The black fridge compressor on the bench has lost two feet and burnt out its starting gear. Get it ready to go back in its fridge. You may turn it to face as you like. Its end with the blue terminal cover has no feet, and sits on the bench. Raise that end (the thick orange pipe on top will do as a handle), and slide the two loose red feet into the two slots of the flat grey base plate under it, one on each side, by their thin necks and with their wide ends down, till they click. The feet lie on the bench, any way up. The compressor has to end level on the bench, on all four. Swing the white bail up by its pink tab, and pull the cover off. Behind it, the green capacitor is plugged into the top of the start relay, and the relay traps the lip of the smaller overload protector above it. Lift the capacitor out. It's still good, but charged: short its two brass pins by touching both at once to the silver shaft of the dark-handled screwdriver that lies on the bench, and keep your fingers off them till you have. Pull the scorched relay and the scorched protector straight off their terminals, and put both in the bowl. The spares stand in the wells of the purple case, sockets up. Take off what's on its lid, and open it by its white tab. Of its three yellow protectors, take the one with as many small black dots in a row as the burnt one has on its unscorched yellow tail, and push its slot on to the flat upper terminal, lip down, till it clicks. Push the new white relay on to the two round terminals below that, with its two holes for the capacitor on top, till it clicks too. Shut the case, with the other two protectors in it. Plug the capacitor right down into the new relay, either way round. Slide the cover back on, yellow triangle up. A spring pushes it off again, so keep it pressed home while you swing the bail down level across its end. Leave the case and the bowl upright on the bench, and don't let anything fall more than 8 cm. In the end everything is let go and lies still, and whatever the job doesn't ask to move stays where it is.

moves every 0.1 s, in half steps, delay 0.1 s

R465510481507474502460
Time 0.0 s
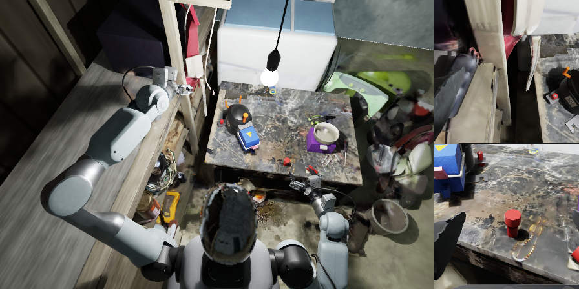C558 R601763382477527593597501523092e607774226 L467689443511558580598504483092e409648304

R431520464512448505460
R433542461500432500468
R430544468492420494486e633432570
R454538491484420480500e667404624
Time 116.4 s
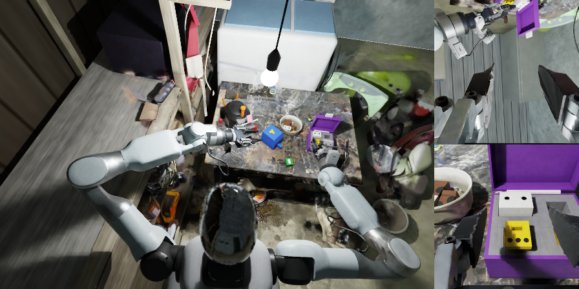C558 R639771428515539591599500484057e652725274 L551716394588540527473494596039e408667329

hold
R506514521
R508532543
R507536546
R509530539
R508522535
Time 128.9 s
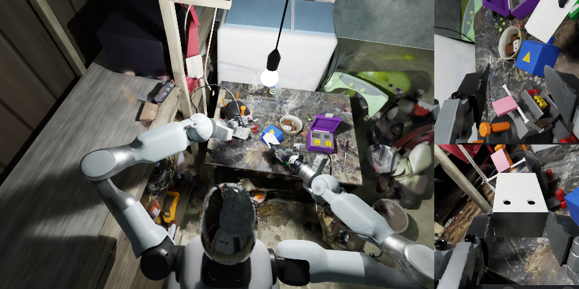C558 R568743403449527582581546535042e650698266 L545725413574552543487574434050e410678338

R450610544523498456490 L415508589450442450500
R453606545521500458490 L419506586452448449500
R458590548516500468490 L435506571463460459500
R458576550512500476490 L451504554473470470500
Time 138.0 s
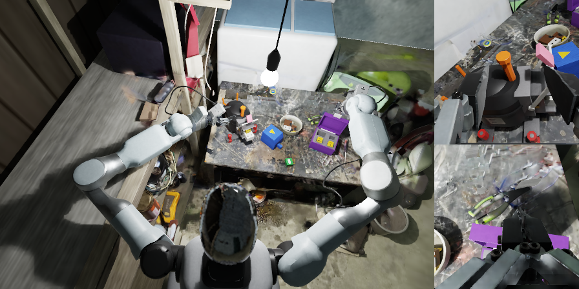C558 R661742455520577561595501468000e628673319 L525726435570542558551529419050e399692336

R506496500
hold
hold
R499498502
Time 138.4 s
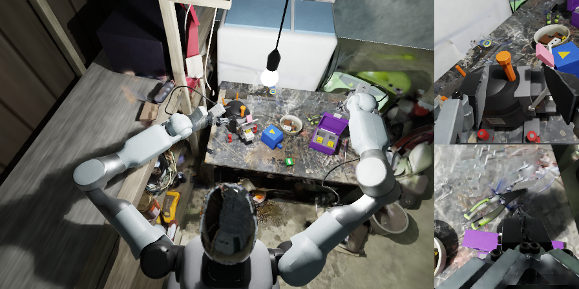C558 R663742455521577560594500467000e626673322 L525726435570542558551529419050e399692336

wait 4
R505526511
R510552520
R505566509
R499556496
R485524469
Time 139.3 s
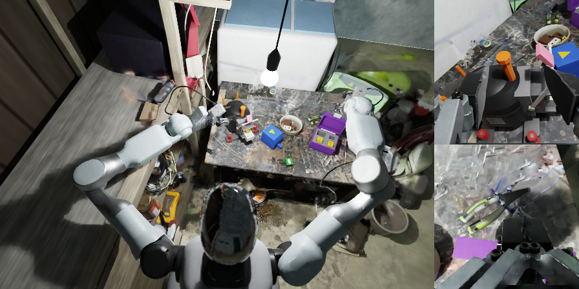C558 R664750458521577561594500467000e626676324 L525726435570542558551529419050e399692336

R474502445e516464447
R464490440e517456437
R462502434
R464516431504500499500
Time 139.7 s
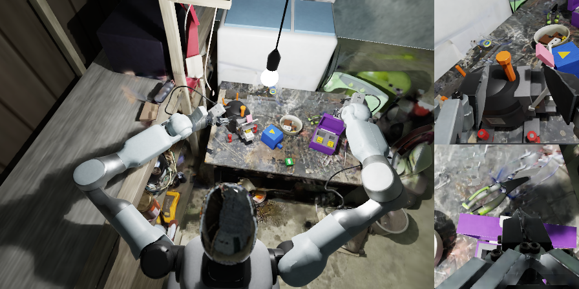C558 R660750450522576561594500466000e629671317 L525726435570542558551529419050e399692336

R462522432508500498500
R458534433510498497500
R459538437512496497500
R462550440512496497500
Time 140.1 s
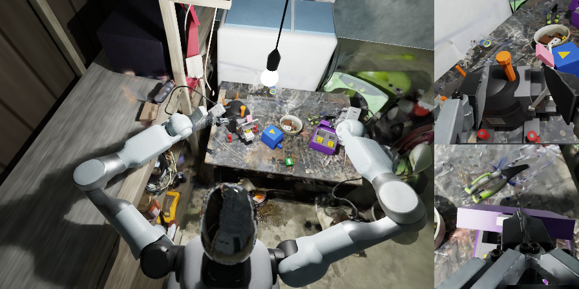C558 R654752437525570567594500466000e637671300 L525726435570542558551529419050e399692336

R463556444513498496500
R468564453513498496500
R472570462513498496500
R482562472512500497500
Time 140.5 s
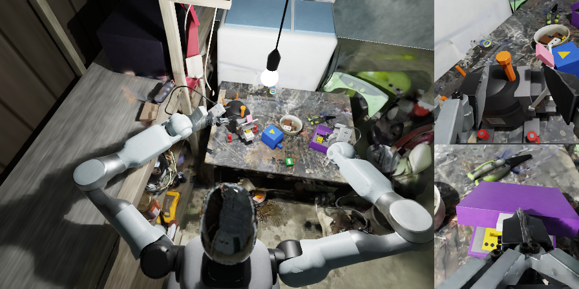C558 R649761428527560575594500466000e644678290 L525726435570542558551529419050e399692336

R486554479508500498500e518542491
R490544486508500498500e515540496
R491542492508500500500
R492536494506498498500
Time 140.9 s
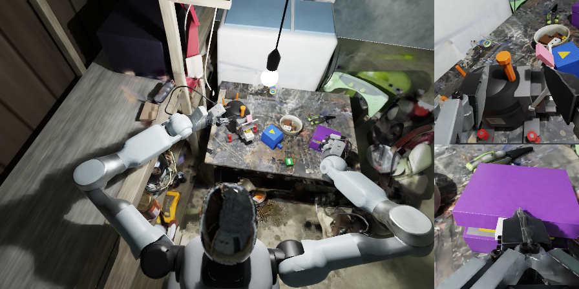C558 R648770425529553580594500466000e647686289 L525726435570542558551529419050e399692336

R496534495506500498500
R497520497
R496512495
R498504499
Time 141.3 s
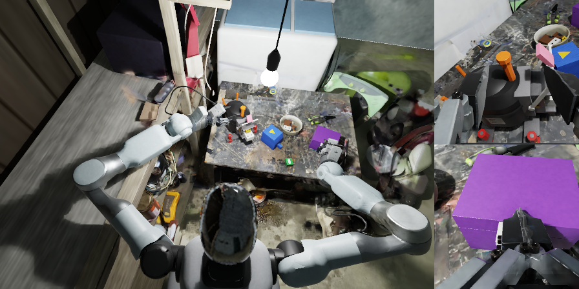C558 R647775424529550582594500466000e648688290 L525726435570542558551529419050e399692336

R498504499
R498504499
R498504499
R499504498
R499504498
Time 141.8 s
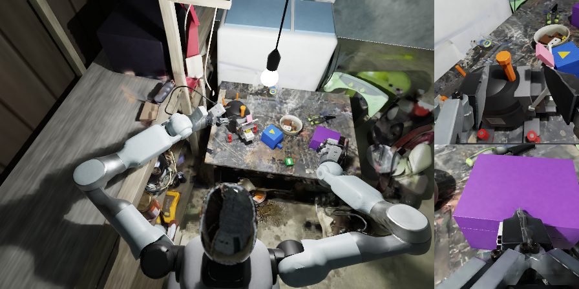C558 R647775425529550582594500466000e648688290 L525726435570542558551529419050e399692336

R499504498
R499504498
R499504498
R499504498
R499504498
R493492481500502500540
R486480467502506499540
R478490461506514498540
R475502465511522495527
R478508481505512496514
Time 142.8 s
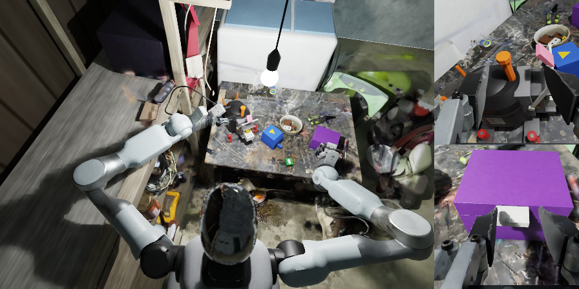C558 R646774417537548580591500458042e649690287 L525726435570542558551529419050e399692336

R483500499502500499507e501508504
R500486508e505508494
R502488506
R502488506
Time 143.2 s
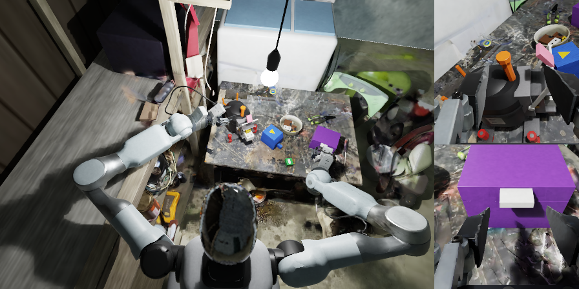C558 R643776415539547579589500455052e648690290 L525726435570542558551529419050e399692336

R502488506
R502490506
R501492504
R501494504
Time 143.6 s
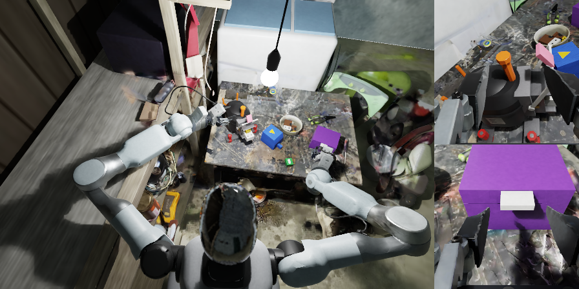C558 R643775416539546579589500455052e648690290 L525726435570542558551529419050e399692336

hold
hold
hold
hold
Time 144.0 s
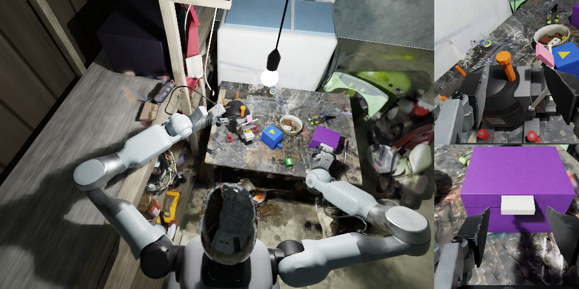C558 R643774416540546580589500455052e648690290 L525726435570542558551529419050e399692336

R505506511
R511510522
R511510524
R512510519
R505508511500500500472
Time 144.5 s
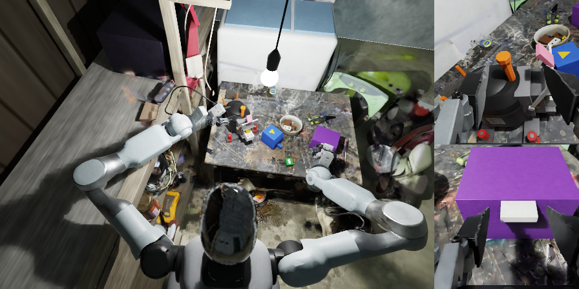C558 R645776420540546579589500455052e647689294 L525726435570542558551529419050e399692336

R501502504500500500472
R498500501500500500479
R498500501500500500491
R498500501500500500491
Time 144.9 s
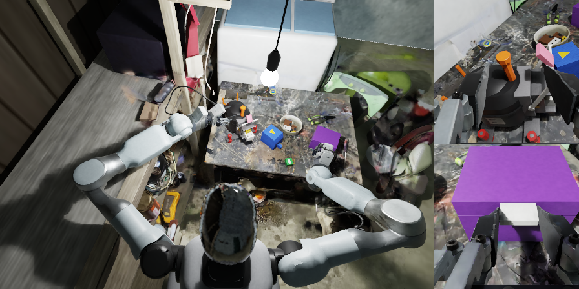C558 R646777420540546579589500455034e647689295 L525726435570542558551529419050e399692336

R498500501500500500491
R498500499500494500490
R497500497500488500490
R498500494500484500490
R498500494500484500490e518530447
R498500494500482500490e519540443
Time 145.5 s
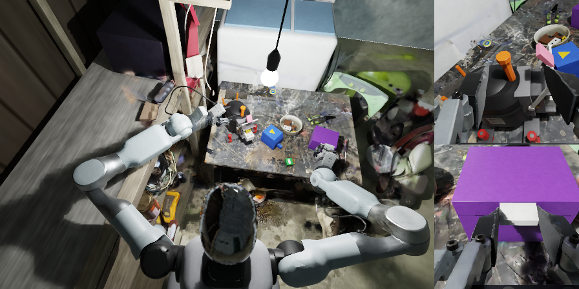C558 R645777420534546582592500462034e649691290 L525726435570542558551529419050e399692336

R500500494501482502490
R500500494501484502490
R501500496501484502490
R501500496500484500490e500498477
